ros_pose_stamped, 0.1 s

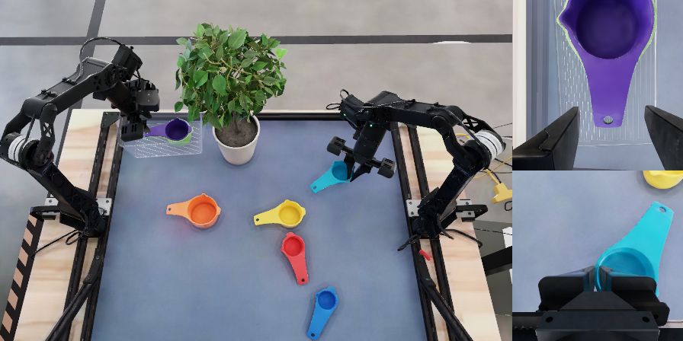R 135 -260 60, -45 22 -87, 47 88 -2, 4. L 286 321 102, 3 -26 -96, -100 -7 -1, 44. Camera -287 13 1027, 42 -1 -91, 0 -100 1
right_pose: {position: {x: 0.1350, y: -0.2601, z: 0.0596}, orientation: {x: -0.234, y: -0.938, z: -0.054, w: 0.251}}
right_gripper: {position: 0.0038}
left_pose: {position: {x: 0.2855, y: 0.3213, z: 0.1020}, orientation: {x: 0.726, y: -0.674, z: 0.099, w: 0.088}}
left_gripper: {position: 0.0437}

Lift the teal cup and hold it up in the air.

right_pose: {position: {x: 0.1350, y: -0.2601, z: 0.0680}, orientation: {x: -0.234, y: -0.938, z: -0.055, w: 0.251}}
right_gripper: {position: 0.0000}
left_pose: {position: {x: 0.2857, y: 0.3210, z: 0.1110}, orientation: {x: 0.727, y: -0.674, z: 0.100, w: 0.088}}
left_gripper: {position: 0.0485}
